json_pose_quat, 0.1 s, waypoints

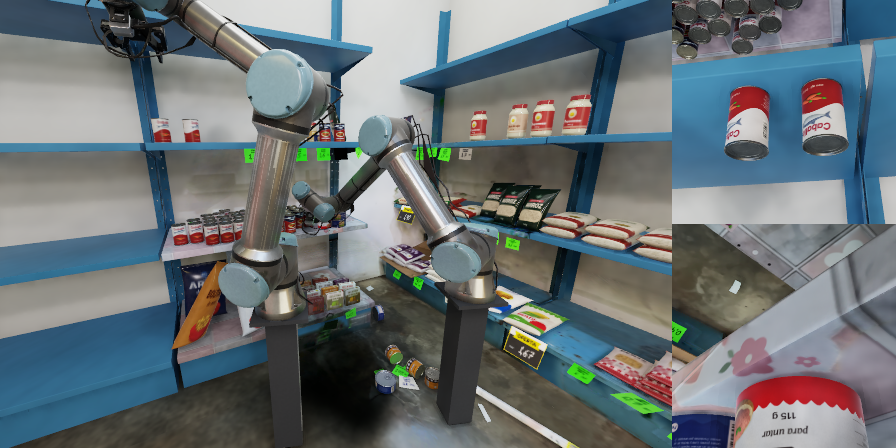R 587 124 447, 72 -35 -60, 44 90 0, 65. L 199 656 1051, 84 14 -53, -17 99 0, 66. Camera -771 231 794, 96 -12 -26, -13 -99 -1
{"right": {"position": [0.587, 0.124, 0.447], "rotation": [0.434, 0.203, 0.872, -0.099], "gripper": 0.065}, "left": {"position": [0.199, 0.656, 1.051], "rotation": [0.484, -0.074, 0.871, 0.040], "gripper": 0.066}}

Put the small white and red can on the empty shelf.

{"right": {"position": [0.569, 0.137, 0.487], "rotation": [0.433, 0.204, 0.872, -0.101], "gripper": 0.034}, "left": {"rotation": [0.483, -0.075, 0.872, 0.041]}}
